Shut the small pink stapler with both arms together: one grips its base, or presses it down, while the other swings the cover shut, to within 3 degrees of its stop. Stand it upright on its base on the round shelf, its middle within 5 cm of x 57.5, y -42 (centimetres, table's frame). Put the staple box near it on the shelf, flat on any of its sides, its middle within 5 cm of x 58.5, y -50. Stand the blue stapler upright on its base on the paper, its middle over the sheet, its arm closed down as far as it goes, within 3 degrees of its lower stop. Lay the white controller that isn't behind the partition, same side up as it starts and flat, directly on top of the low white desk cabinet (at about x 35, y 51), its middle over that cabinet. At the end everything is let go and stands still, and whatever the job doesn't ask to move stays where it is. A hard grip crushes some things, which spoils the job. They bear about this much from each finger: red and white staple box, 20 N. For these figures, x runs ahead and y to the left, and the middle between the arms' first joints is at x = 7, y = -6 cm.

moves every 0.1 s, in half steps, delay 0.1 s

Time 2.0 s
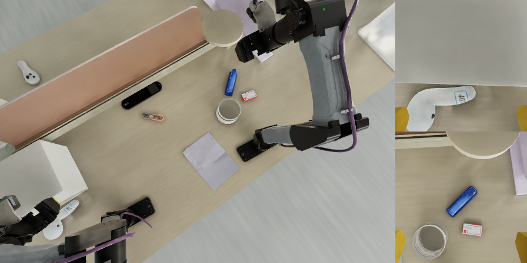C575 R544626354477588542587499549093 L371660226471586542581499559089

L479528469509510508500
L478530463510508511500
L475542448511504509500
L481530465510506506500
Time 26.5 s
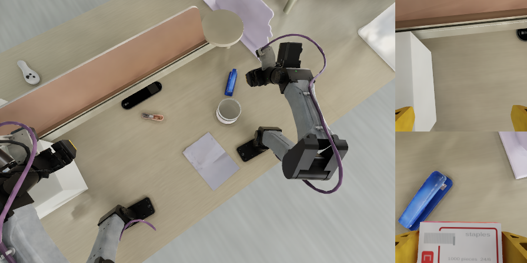C575 R561666358480580557593498535064 L392638272474583550589500546078

R473406561487510502500
R471438569490510501500
R472462567491510499500
R473476565493510500500
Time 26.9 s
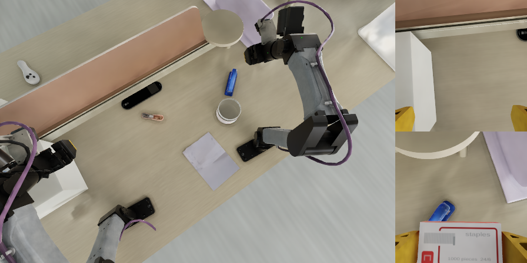C575 R556652371480582554594500534064 L392638272474583550589500546078

R481480547496508500500
R480480553500508500500
R476482560502508501500
R467482578502508501500
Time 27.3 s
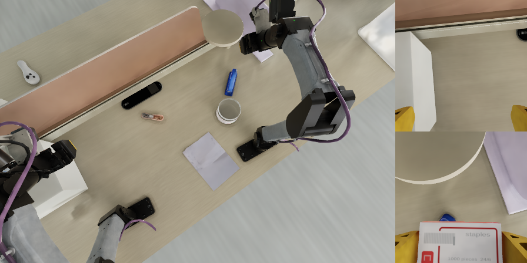C575 R552652380482584552595501531064 L392638272474583550589500546078

R475484562502506501500
R475480564504506500500
R472476570506506501500
R465476586507506500500
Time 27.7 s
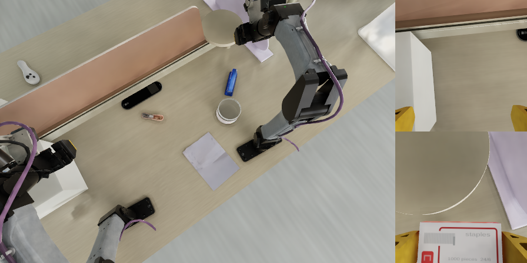C575 R548652390483584551595501530064 L392638272474583550589500546078

R471484564504506500500
R475488562503506499500
R474484566503506499500
R467482583503506499500
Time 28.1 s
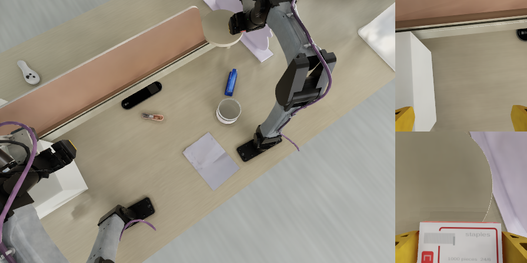C575 R543652402484584552596501528064 L392638272474583550589500546078

R472490558
R474498552497506498500
R475500550496506500500
R471496560498506499500
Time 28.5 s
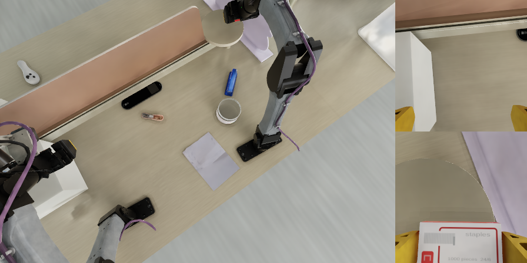C575 R539651414484583554596501527064 L392638272474583550589500546078

R476502544496506500500
R484518519494504499500
R493526500494504499500
R496530495
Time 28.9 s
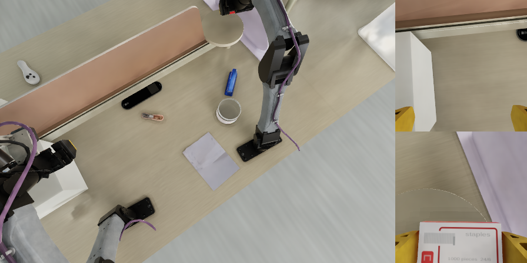C575 R536652423485582555597501525064 L392638272474583550589500546078

R495534497
R493520503
R494510506
R493506503507502500500
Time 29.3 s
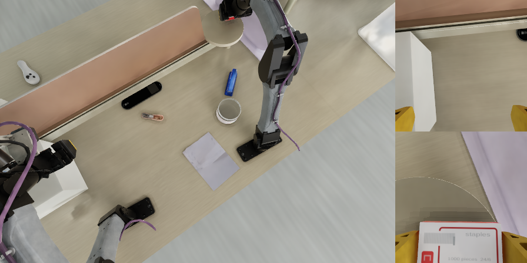C575 R536658421486585551597501525064 L392638272474583550589500546078

R495506501507502500500
R496498500507502500500
R497496498
R495496497
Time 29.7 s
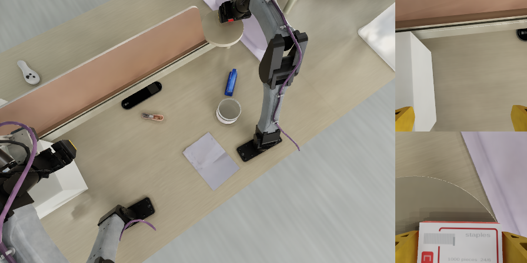C575 R536660422486584552597501525064 L392638272474583550589500546078

R496496495
R496496495
R497496493
R497496493
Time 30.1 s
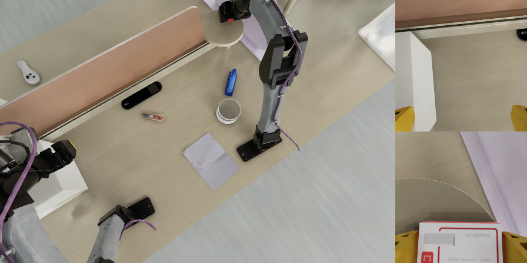C575 R536661422486584553597501525064 L392638272474583550589500546078

R497496493
R497496493
R497496493
R497496493
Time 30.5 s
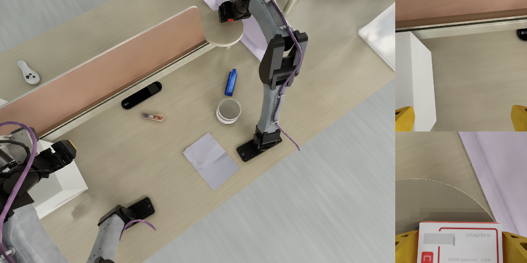C575 R536660422487583554597500523064 L392638272474583550589500546078

R497496493
R497496493
R496496495
R498496496
R500496496
R500498496
R500496496
R499498497
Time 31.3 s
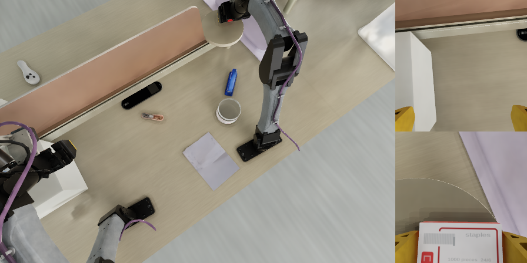C575 R535660422487583554597500523064 L392638272474583550589500546078

R501496498
hold
hold
hold
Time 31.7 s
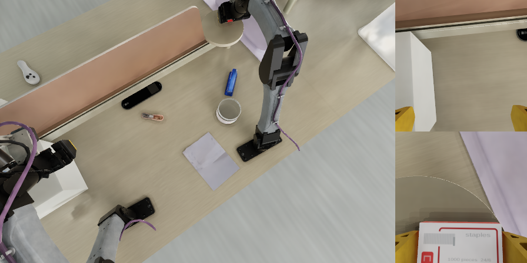C575 R535660421487584553597500524064 L392638272474583550589500546078

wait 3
R501500503
R501504503
R501502503502500501518
R501504503502500501518
R501502503502500501510
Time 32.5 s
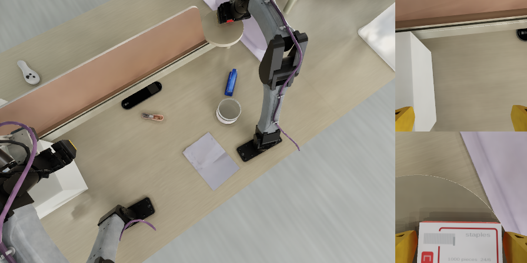C575 R536661421487584553597500524076 L392638272474583550589500546078

hold
R500500504
R500500504
R501474498
R503450495
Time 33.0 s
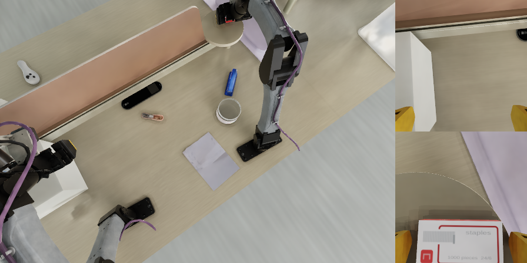C575 R536661421487584552597500524081 L392638272474583550589500546078

R503424460502504501500
R502402431502510501500
R502422408500516500495
R500456400498520499495
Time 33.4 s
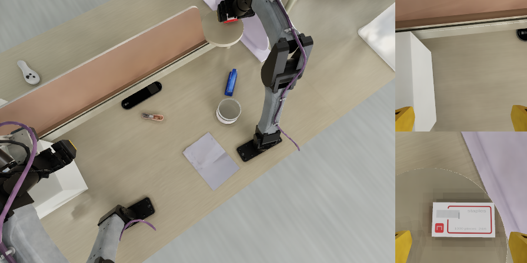C575 R535651415487584553597501523080 L392638272474583550589500546078

R503502402492524498500
R509522438491522495500
R511530446491524495500
R513528443496526495500
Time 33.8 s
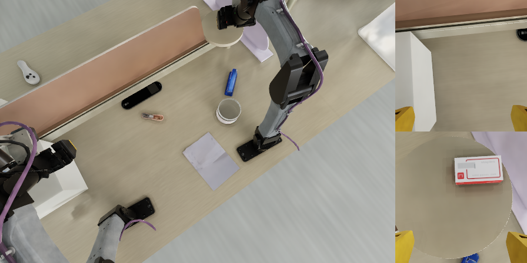C575 R534648398490585551599502516077 L392638272474583550589500546078

R513530428496528495500
R508512451502524497500
R511516462505526499495
R515534463504528498495
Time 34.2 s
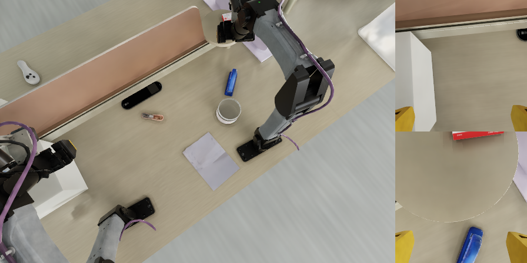C575 R534652386495588548600501508076 L392638272474583550589500546078

R516552449502528497500
R511536469504524498500
R511534478508524498500
R513542482508526498500
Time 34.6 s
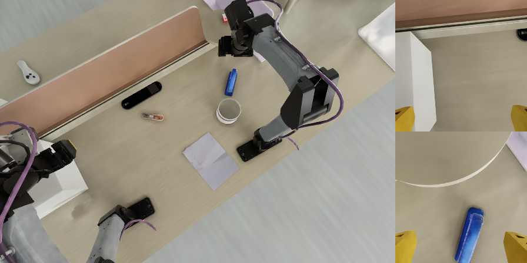C575 R536659376500589545600500499072 L392638272474583550589500546078

R515558467505526499500
R512544479505522499500
R512540484508524498495
R510538487510524499495
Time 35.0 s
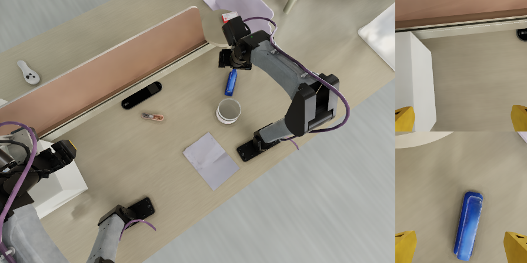C575 R538668368504590543600500491071 L392638272474583550589500546078

R511544481508522498500
R512540484507520497500
R510526495508518498500
R509520501508516498500
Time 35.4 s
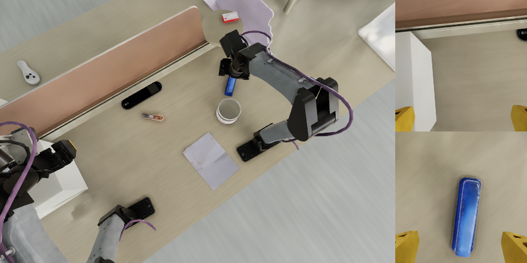C575 R539676363507591541599500484068 L392638272474583550589500546078

R509516501508514498500
R509516501508512495500
R509514501508512495500
R508512502506512494500
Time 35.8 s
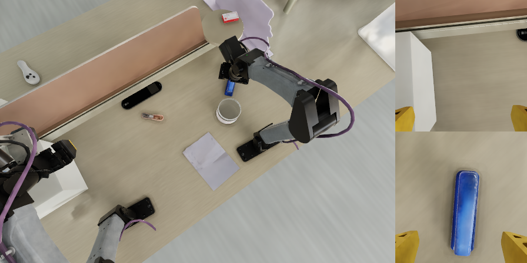C575 R539679361508591542598501480068 L392638272474583550589500546078

R511512502505510496500
R511514502505510496500
R511512502506510494500
R509508505506508494500
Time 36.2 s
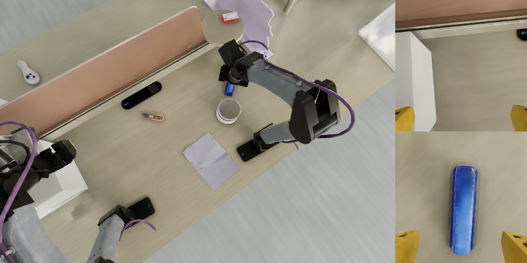C575 R539681359509591541597501477068 L392638272474583550589500546078

R507502509506506494500
R508500510506506494500
R508500510506506494500
R508500510506506494500
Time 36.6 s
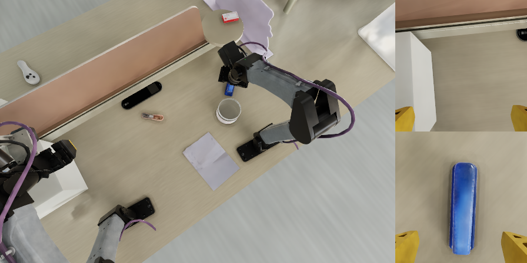C575 R539681359509591541597501476068 L392638272474583550589500546078

R508500507505504496500
R506502506
R503504502
hold
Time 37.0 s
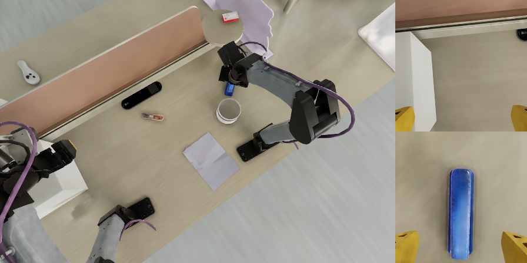C575 R540681360511589544597500475068 L392638272474583550589500546078

hold
R501504498
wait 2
R500522504
R500540507
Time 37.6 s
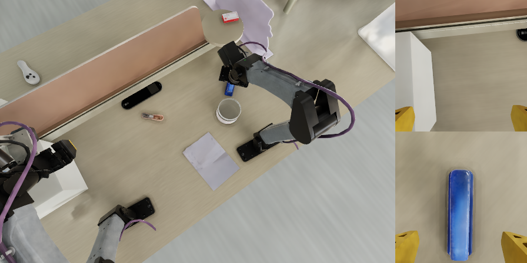C575 R540681360512589544597500474068 L392638272474583550589500546078

R500558512
R501562514
R499552518
R496536519
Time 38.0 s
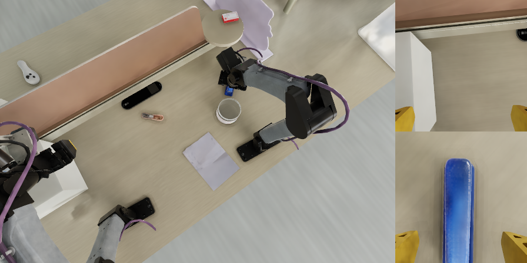C575 R541690360513590542597499474068 L392638272474583550589500546078

R498528520
R500526516
R503526511
R502524508
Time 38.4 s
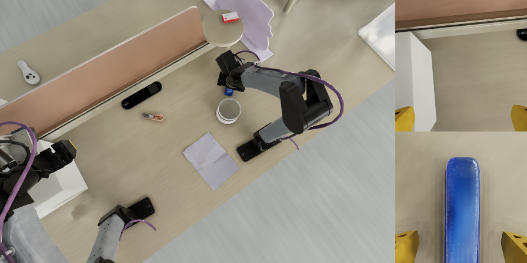C575 R540694362512589544596500474068 L392638272474583550589500546078

R502522508
R502522508
R503526507
R504522505
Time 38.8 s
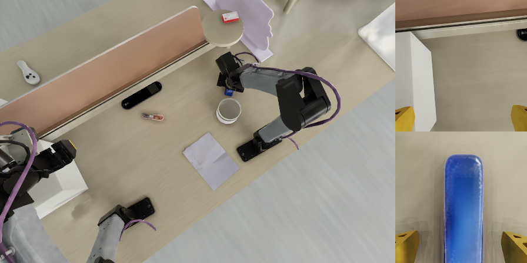C575 R540697362512589545596501473068 L392638272474583550589500546078

R505516503497498498494
R503510502497498498494
R503508502497498498492
R503508502497498498495
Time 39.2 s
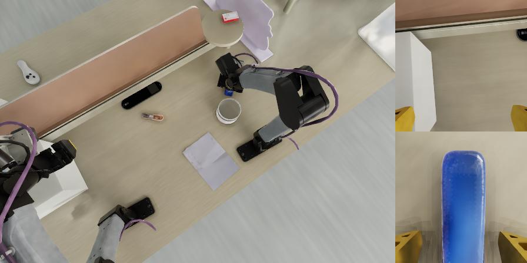C575 R540698363512589545596501473061 L392638272474583550589500546078

R503508502
R503506502
hold
hold
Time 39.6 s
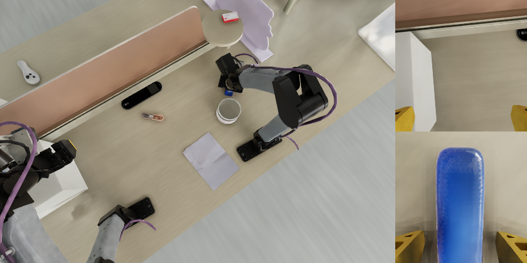C575 R541699363513589544596499474058 L392638272474583550589500546078

R497500501499498502494
R497498501499500502494
R496498502499500502488
R496498502499500502488
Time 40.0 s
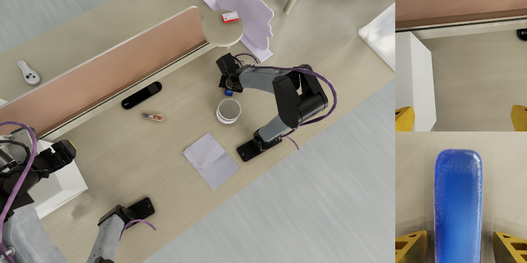C575 R541699363513589543597499474050 L392638272474583550589500546078

R496498502499500502488
R496496502501500503488
R496496502502500501488
R498496503502500501488
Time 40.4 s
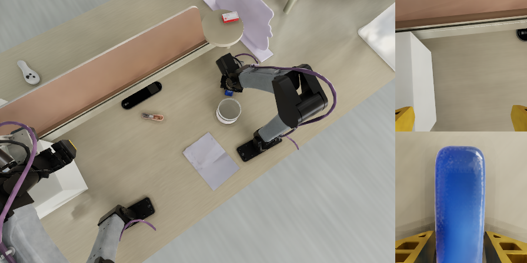C575 R541700362513589543597499474038 L392638272474583550589500546078

R498496503502500501494
R498496503502500501494
R498496503502500501494
R498496503502500501504
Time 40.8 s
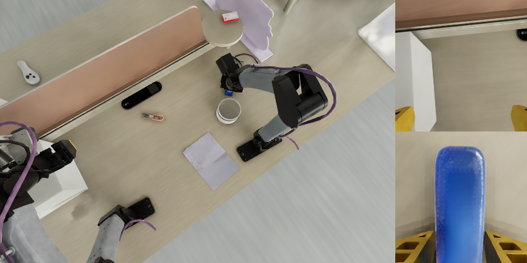C575 R541700362513589543597499474038 L392638272474583550589500546078

R499496502
R498496503
R498496503
R499496502
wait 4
R498472499
R498446496
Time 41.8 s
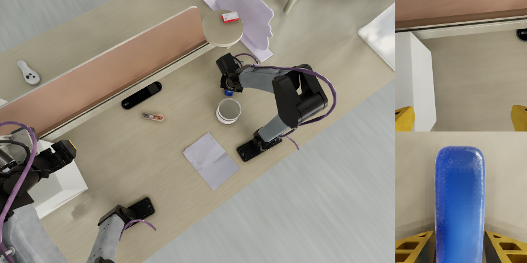C575 R541699363512590543597499474038 L392638272474583550589500546078

R484408484500490500500
R472380469500482500500
R459372448497472498500
R453380430492464493500
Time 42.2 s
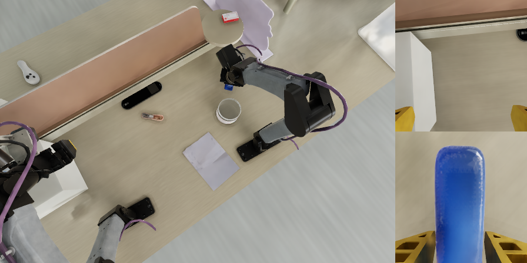C575 R537684364508588547597503478038 L392638272474583550589500546078

R453400407489458491500
R458416391487454490500
R470452382488458488500
R480480385490462489500
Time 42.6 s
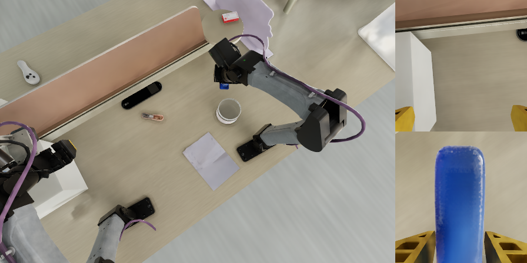C575 R527666353497587549600504500038 L392638272474583550589500546078

R488500392490468489500
R498510422492480490500
R507530422493484489500
R507542418495484490500
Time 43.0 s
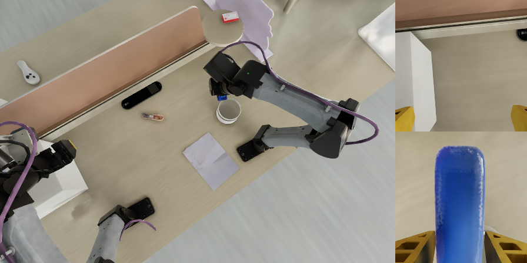C575 R521662339489588546598503519038 L392638272474583550589500546078

R505548405496482491500
R511534432499490495500
R511532439501492494500
R510536436501492494500
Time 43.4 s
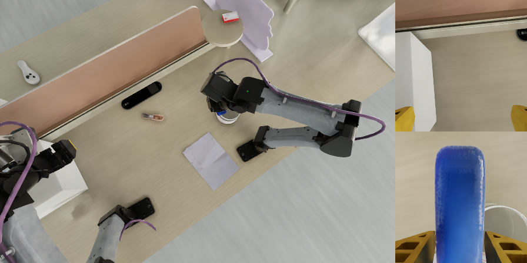C575 R519666326484589542595503531038 L392638272474583550589500546078

R506544420502486492500
R514536441502494492500
R516534446504496493500
R513536443506494494500
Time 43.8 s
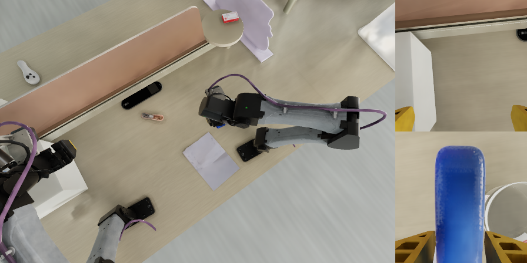C575 R516670314479590539591503541038 L392638272474583550589500546078

R511542427506488494500
R515536448506494494500
R513534454508498495500
R511536451508496495500
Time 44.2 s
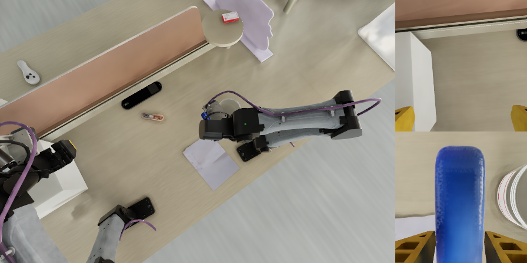C575 R515674302475590536586503551038 L392638272474583550589500546078

R507544434509488493500
R511540455509494493500
R507540457509496496500
R503538453510494499500
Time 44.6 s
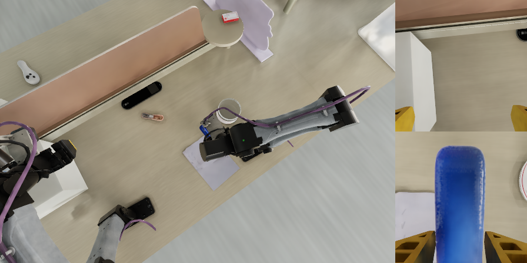C575 R514678291473590533581502559038 L392638272474583550589500546078

R498544438511488497500
R501538459508494498500
R500538461510494499500
R500538458509492501500
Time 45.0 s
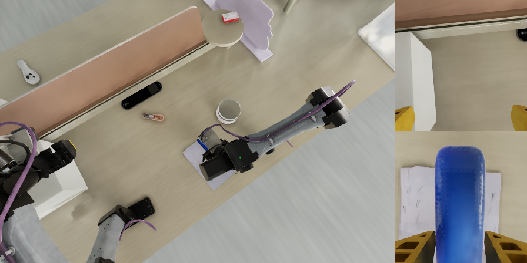C575 R512682280470590531575502566038 L392638272474583550589500546078

R500542449510488499500
R500536465509492501500
R502538485509498501500
R504540500511502502500
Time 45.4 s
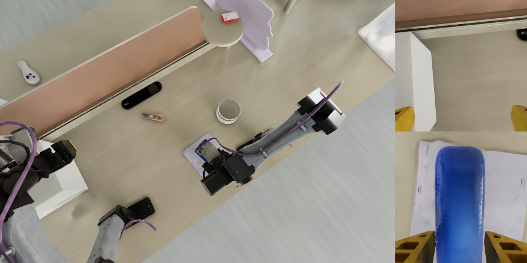C575 R511687270468591528570502572038 L392638272474583550589500546078

R508544507512502500500
R513544513512502500500
R512538514512502500500
R511528516512502500500
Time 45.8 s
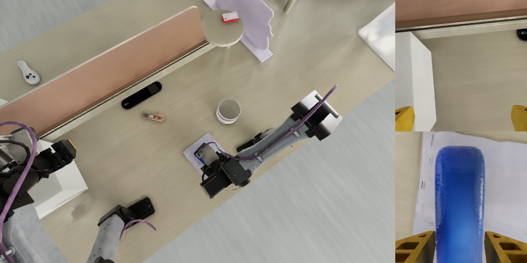C575 R510692268467590528570503572038 L392638272474583550589500546078

R512528519513502498500
R516530524513502498500
R520534526514502497500
R519534527514500497500
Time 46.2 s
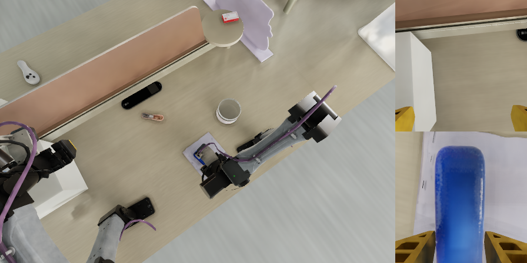C575 R510694268466590527570505572038 L392638272474583550589500546078

R517528526514502497500
R516522524514502497500
R516518524514500497500
R518516525515500495500
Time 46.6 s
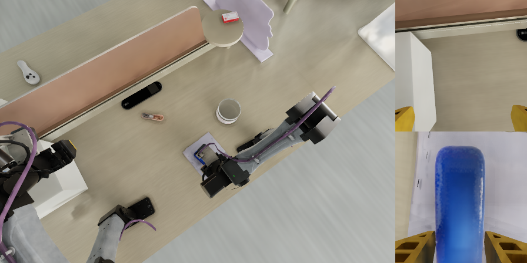C575 R510696268466590527570505572038 L392638272474583550589500546078

R519516527515502495500
R519516527515502495500
R516514524512500496500
R511508516508500498500
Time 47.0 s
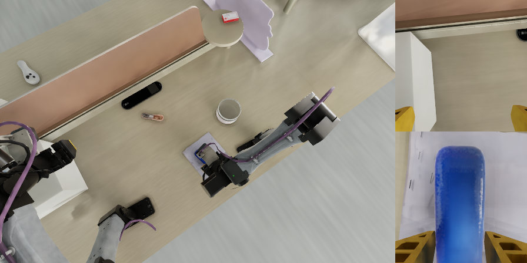C575 R511697270467590529570502572038 L392638272474583550589500546078

R507502509
R502500504
hold
hold
